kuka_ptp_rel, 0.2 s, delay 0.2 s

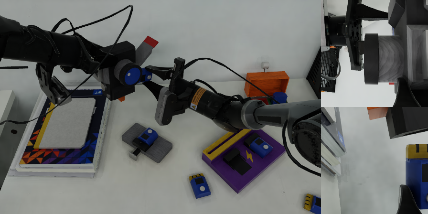R joints 27 140 -92 -37 -54 -43, 517 77 138, 57 82 5, 28 -25 93, 34. L joints 0 102 -86 -58 52 -103, 467 158 237, 50 -65 -57, 76 64 -6, 38. Camera 6 29 581, 67 3 -74, 0 -100 -4

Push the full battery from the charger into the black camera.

R: PTP_REL {A1 0.78, A2 -0.41, A3 0.81, A4 1.59, A5 0.29, A6 -0.87}
R: GRIP(22.1)
L: GRIP(22.3)
